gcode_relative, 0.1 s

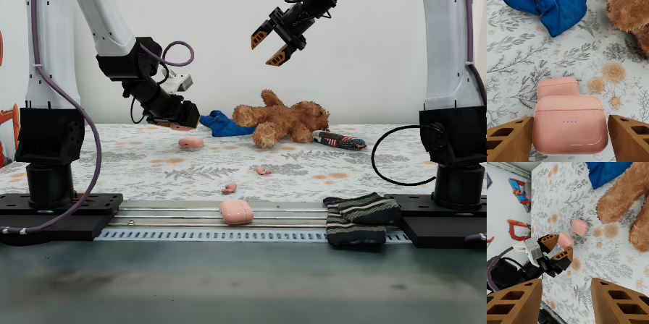R 397 -21 237, 34 69 -64, 4 -69 -72, 39. L 408 174 70, 68 -39 -63, -48 -88 3, 60. Camera -617 -5 263, 96 3 -27, 3 -100 0

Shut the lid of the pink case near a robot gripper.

T1 G91 G1 X0.0 Y0.0 Z0.0 A0.0 B0.0 C0.0 S38.9
T2 G91 G1 X0.4 Y-0.1 Z-0.4 A0.0 B0.0 C0.0 S50.4
